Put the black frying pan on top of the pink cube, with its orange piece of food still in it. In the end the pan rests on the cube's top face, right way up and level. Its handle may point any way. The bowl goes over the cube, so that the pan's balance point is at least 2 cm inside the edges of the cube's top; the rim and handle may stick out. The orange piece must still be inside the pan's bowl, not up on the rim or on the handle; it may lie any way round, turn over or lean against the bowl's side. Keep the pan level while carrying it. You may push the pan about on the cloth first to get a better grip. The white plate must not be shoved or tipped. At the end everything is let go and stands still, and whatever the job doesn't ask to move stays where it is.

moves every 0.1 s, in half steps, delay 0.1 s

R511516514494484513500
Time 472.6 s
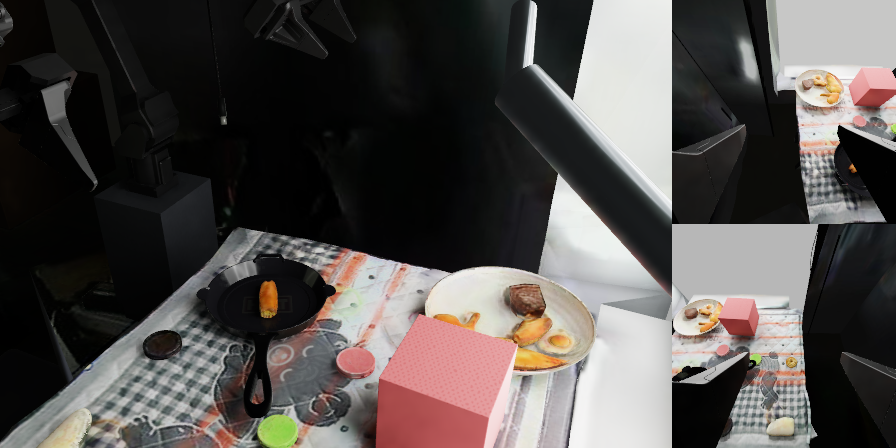C530 R452551343573561470462500407086 L501553456570565469460499409087

R523532528489468524500
R534548541483450534491
R540556548481440538491
R540560553483434538493
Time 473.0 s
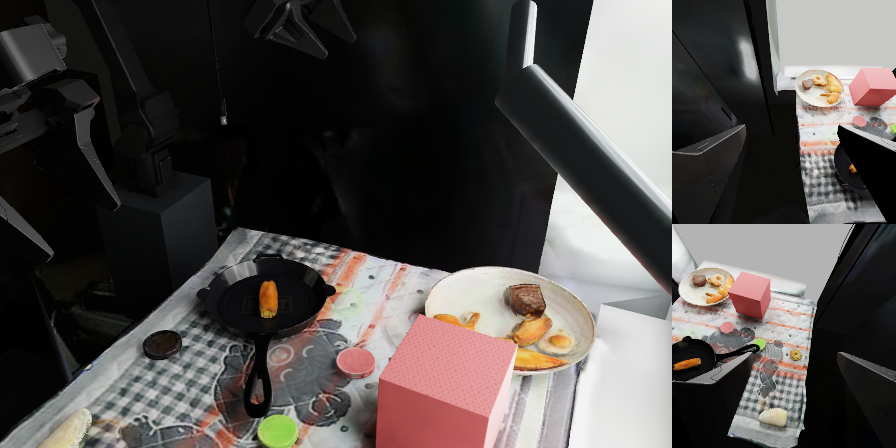C530 R458560350566574484493485401074 L501553456570565469460499409087

R539560550485434535500
R539558550487432529492
R541560551490432528500
R541560551493430525493
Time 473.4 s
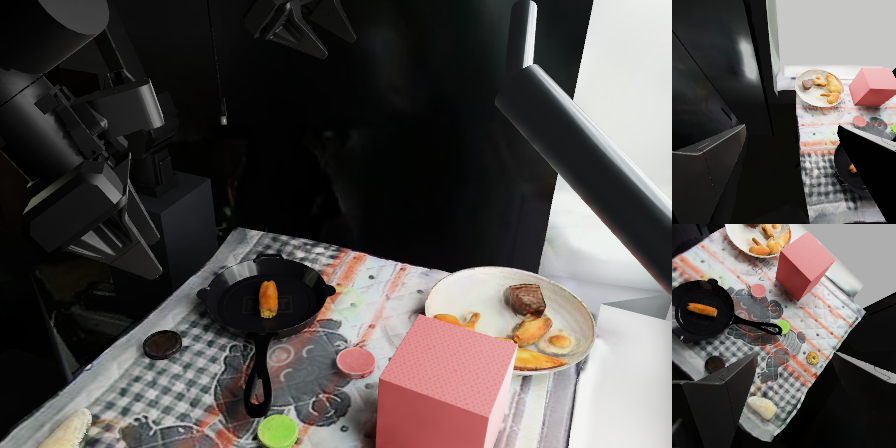C530 R465573361550586505542481411066 L501553456570565469460499409087

R539560550494430524500
R538560548497430521493
R536562547501430518500
R536564547504430515493
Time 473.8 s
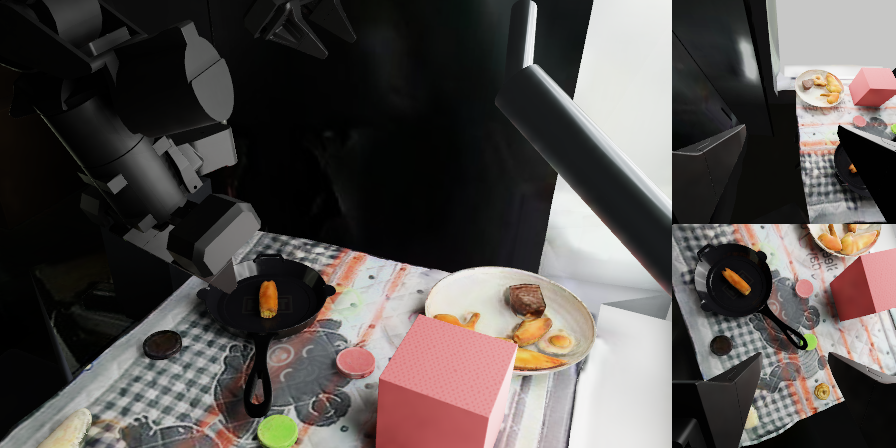C530 R472584369532592521577488437059 L501553456570565469460499409087

R536564547508430512500
R532566545510432511493
R531566542514434508500
R522560529515444507493
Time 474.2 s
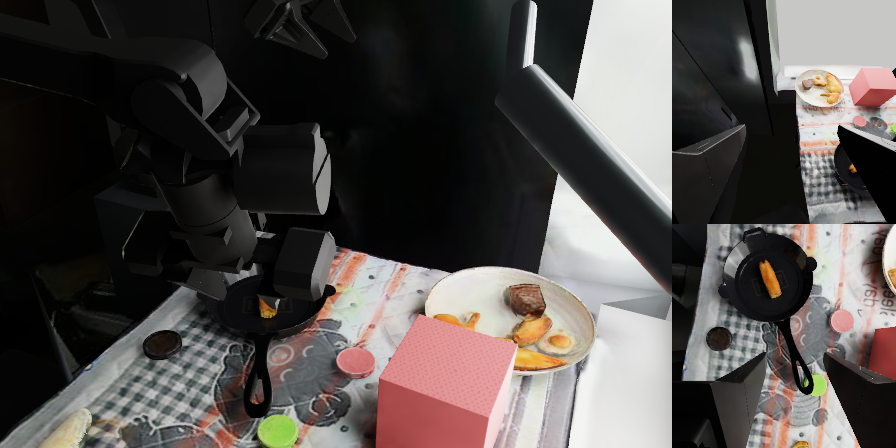C530 R479599379506592539599500485049 L501553456570565469460499409087

R513554519513454506500
R507530510507476503500
R503508503502492501500
hold
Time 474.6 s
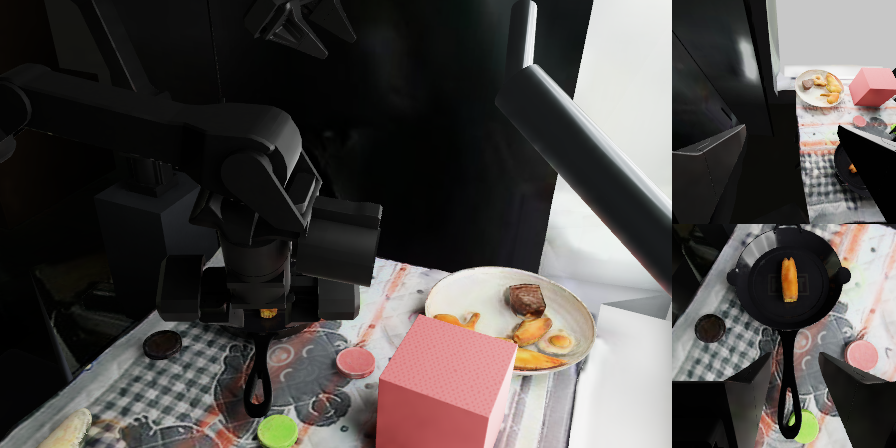C530 R480607382495589545600503506044 L501553456570565469460499409087

hold
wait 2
R496520500
R491538496501498498500
R492550499
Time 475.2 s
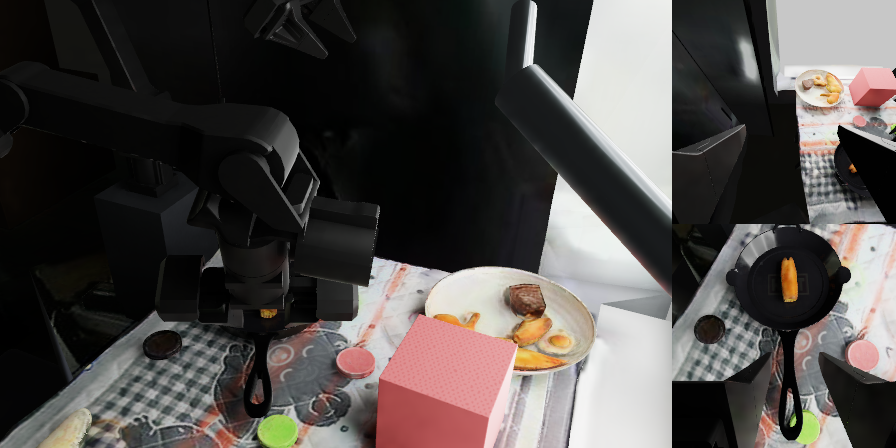C530 R480610382495589545600502506044 L501553456570565469460499409087

R496548498
R500538500
R497528501
R500516500500500500460
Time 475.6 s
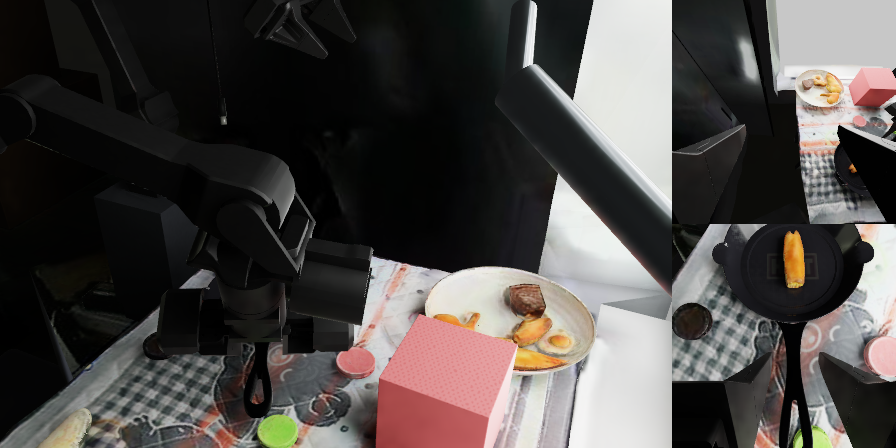C530 R479617381496589545600502506044 L501553456570565469460499409087

R498508499500500500460
R500502500500500500470
R500500500500500500488
R500500500500500500489
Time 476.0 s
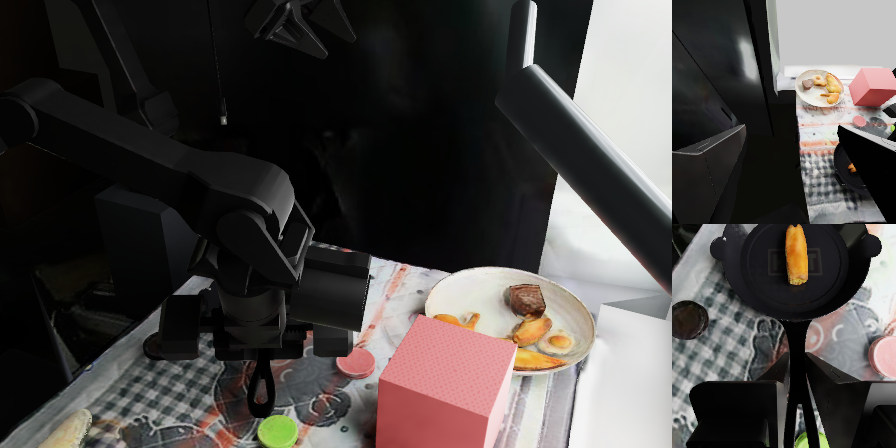C530 R479618381496589545600502506011 L501553456570565469460499409087

R498502499500500500489
hold
hold
hold
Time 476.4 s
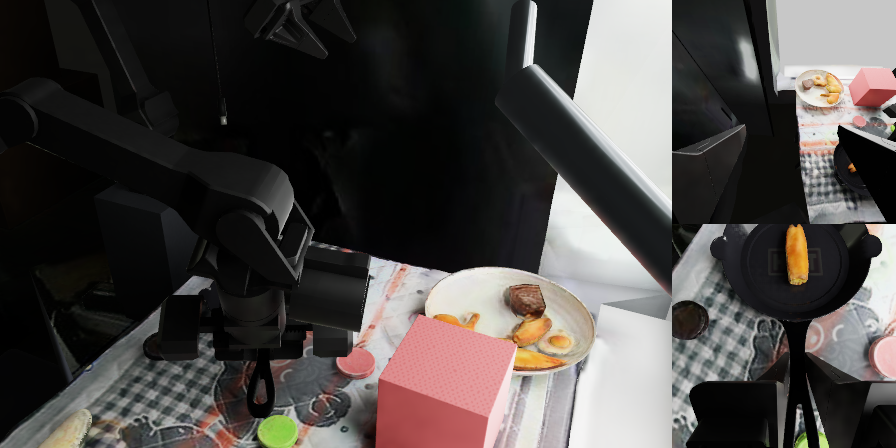C530 R479618381496589545600502506011 L501553456570565469460499409087

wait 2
R501482498
R502462501500502500490
R503448499500522500490
R502444496500542500490
R502444495500550500490
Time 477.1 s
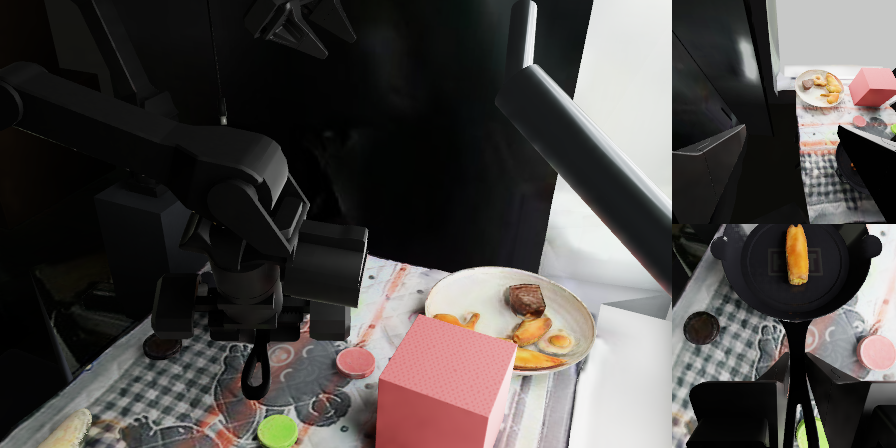C530 R479611381499589545600502498011 L501553456570565469460499409087

R503444493500550500490
R501444492500550500490
R501444492500550500490
R501444487500550500490
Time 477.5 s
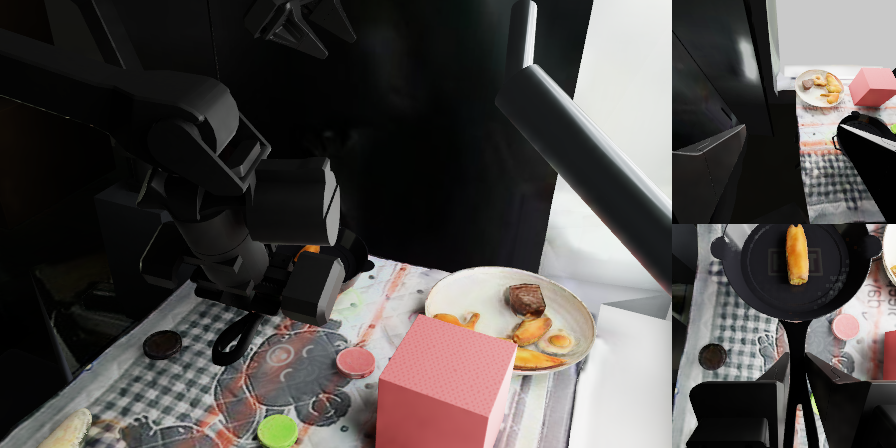C530 R480600380515590542593502463011 L501553456570565469460499409087

R502444486500548500490
R502448486499546502490
R501450483500546500490
R500470489500528500490
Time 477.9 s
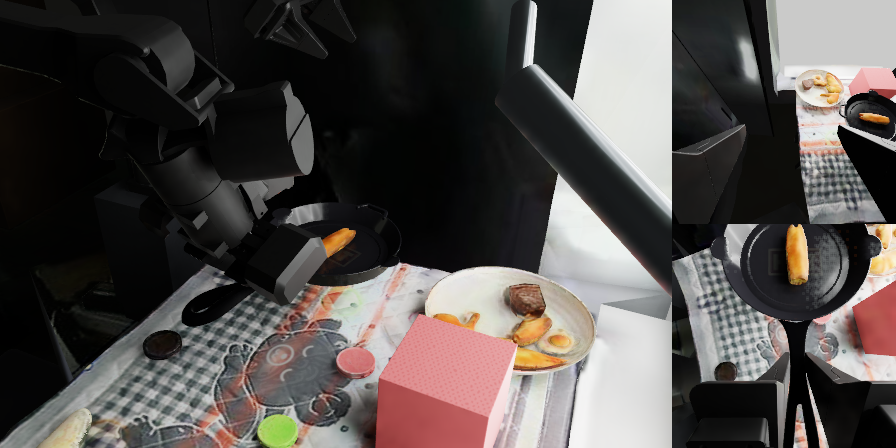C530 R481589377527590534575502434011 L501553456570565469460499409087

R500490496500510500490
hold
hold
hold
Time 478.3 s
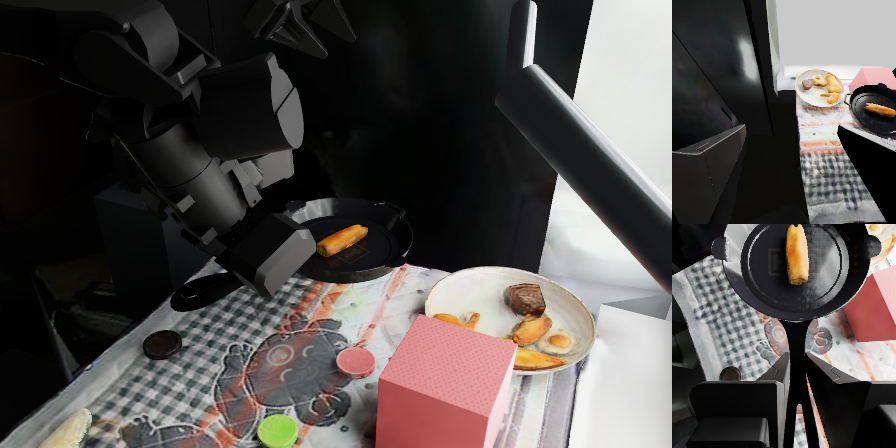C530 R481587376530590531569502428011 L501553456570565469460499409087

hold
hold
hold
hold
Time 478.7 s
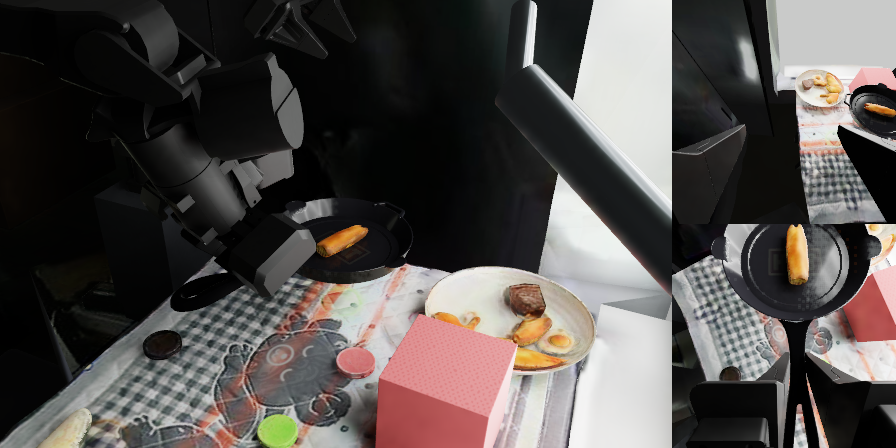C530 R481587376530590531569502428011 L501553456570565469460499409087

R521494487500518500490
R539488476500536500490
R553488465500550500490
R557490460501554498490
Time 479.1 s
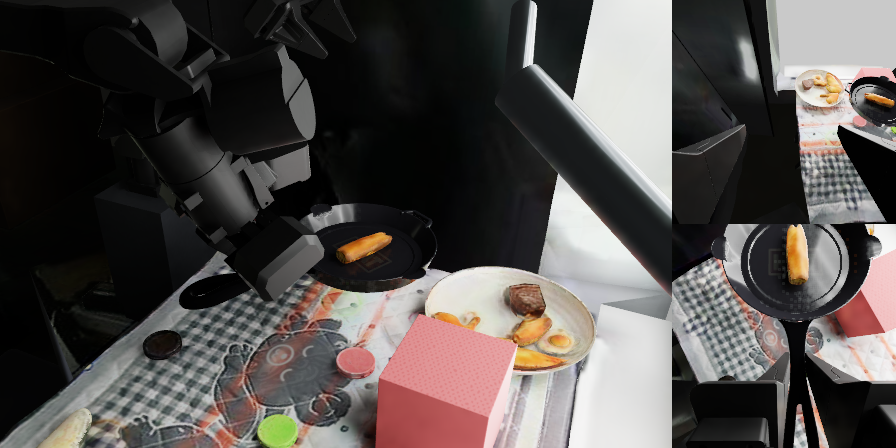C530 R486586373534590526557502418011 L501553456570565469460499409087

R559496461501556498490
R559500461500556500490
R559506461500556500490
R556512462500556500490
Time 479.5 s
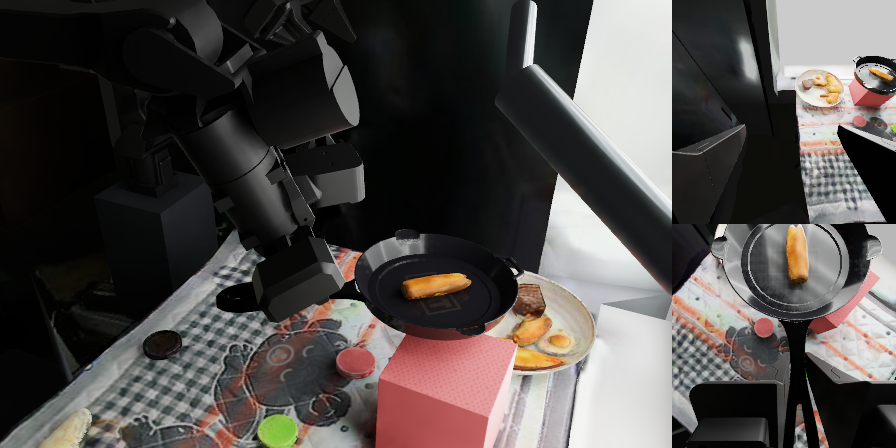C530 R499586364542591508517501402011 L501553456570565469460499409087

R542526470500540500490
R529536480498524499490
R513536490500508500490
R506528496
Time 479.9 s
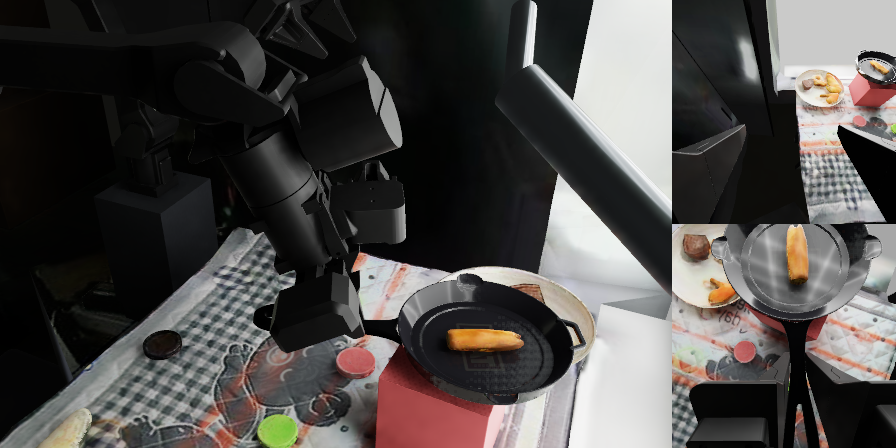C530 R505591360542591499498500400011 L501553456570565469460499409087

R501512498
hold
hold
hold
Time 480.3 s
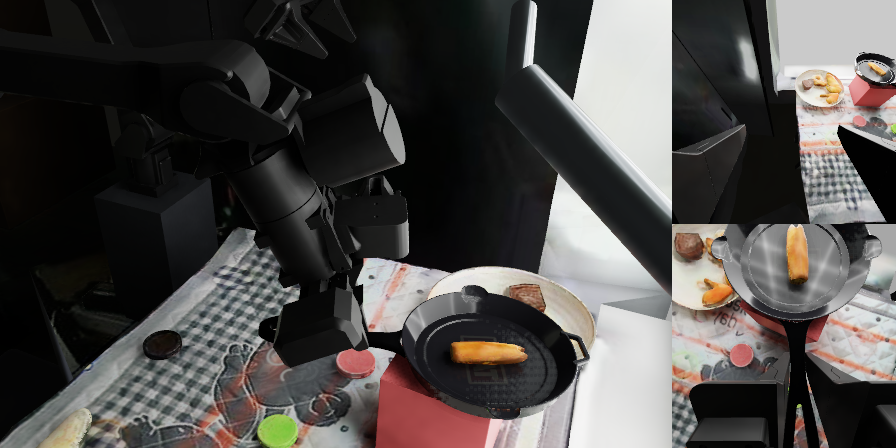C530 R506593359543590499497501400011 L501553456570565469460499409087

R498502499500500500517
R500502500500500500517
R498502499499500502516
hold
hold
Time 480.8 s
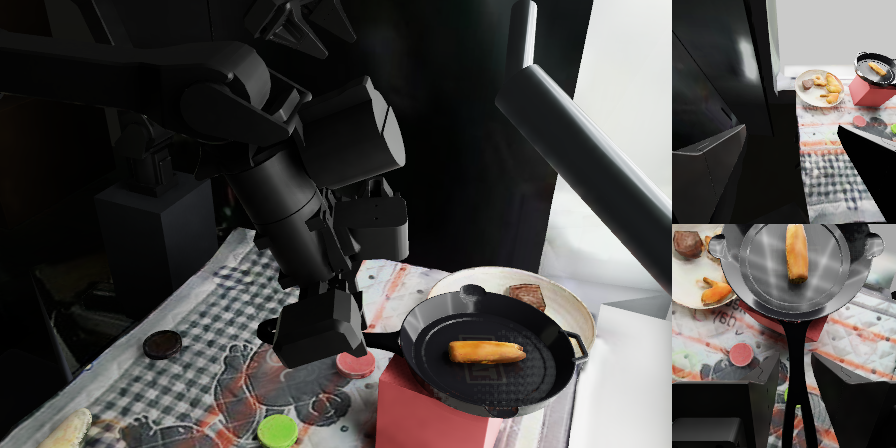C530 R506594359542591499497501400029 L501553456570565469460499409087

hold
hold
hold
R493482501500500500526
R482464501500500500526
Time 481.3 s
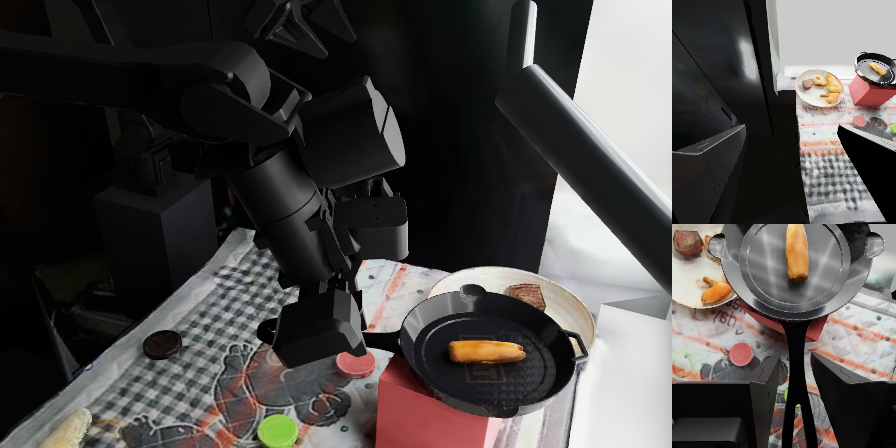C530 R505593359542591499497501400040 L501553456570565469460499409087

R469436501501500498515
R461416500
R462422501
R469436501
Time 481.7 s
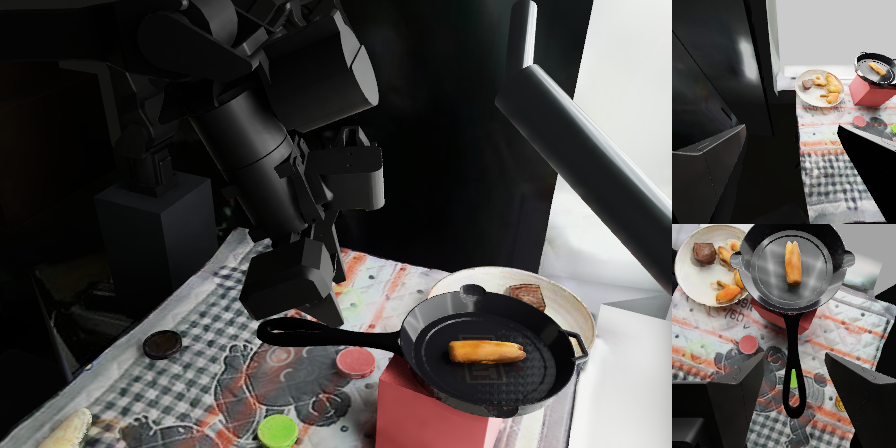C530 R499578359543590499497501400055 L501553456570565469460499409087

R484468502
R496490500
hold
hold
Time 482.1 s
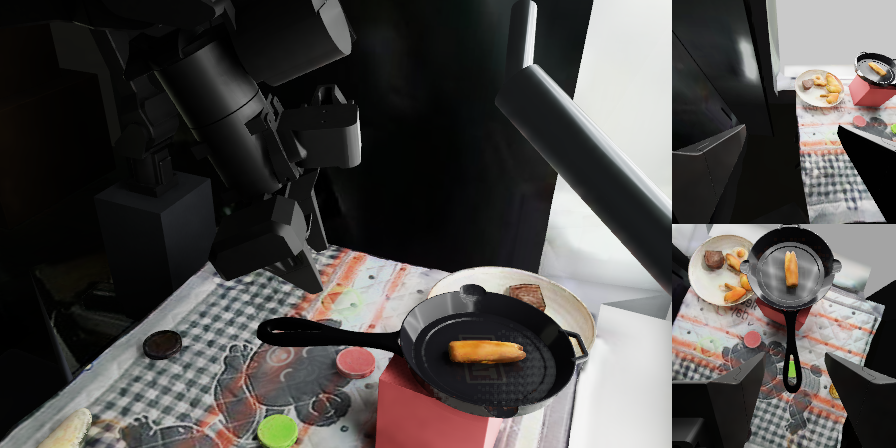C530 R497574360544590499497500400055 L501553456570565469460499409087

hold
hold
hold
hold
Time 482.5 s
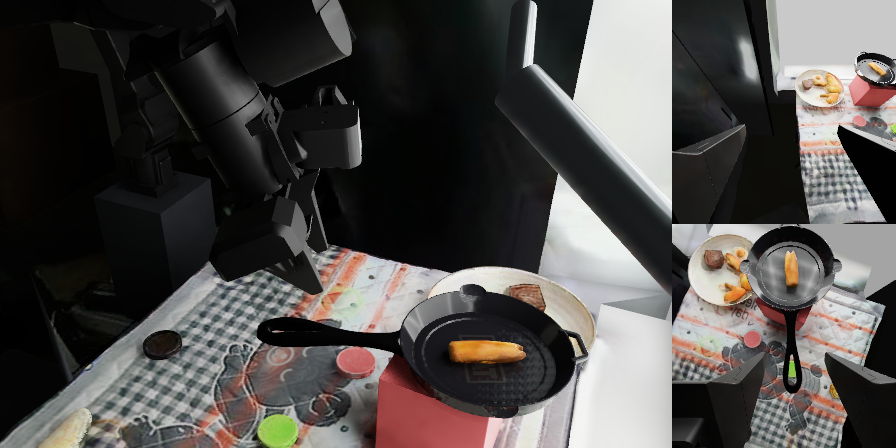C530 R497574360544590499497500400055 L501553456570565469460499409087

hold
hold
hold
hold
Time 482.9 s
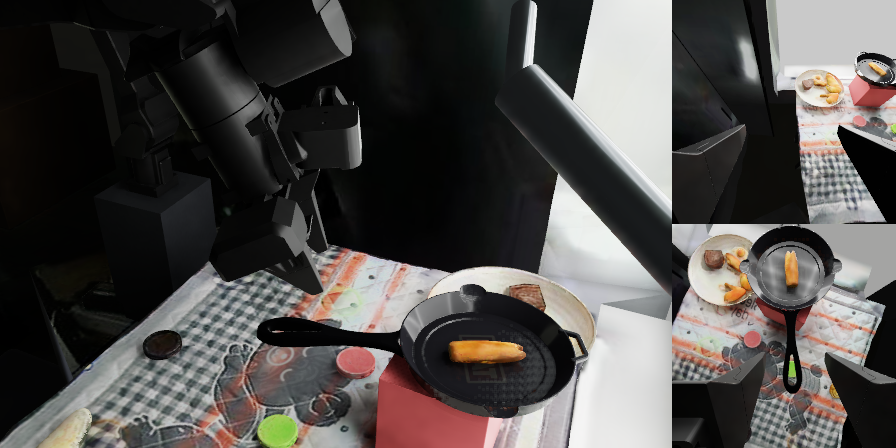C530 R497574360544590499497500400055 L501553456570565469460499409087

hold
hold
hold
hold
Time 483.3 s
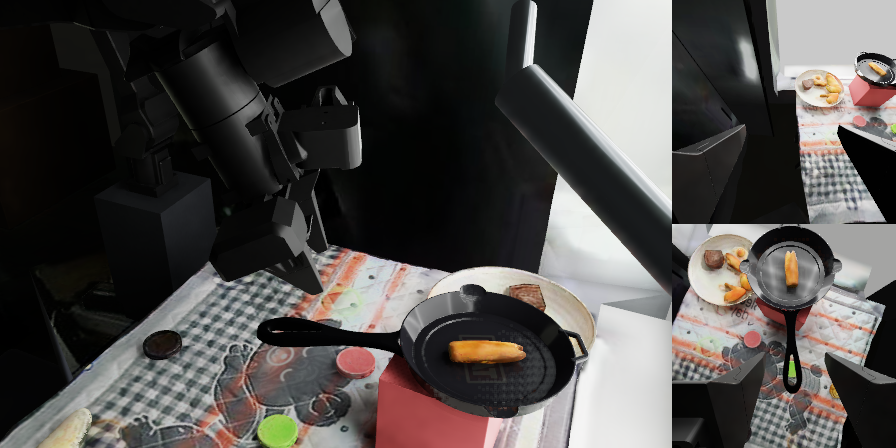C530 R497574360544590499497500400055 L501553456570565469460499409087

done
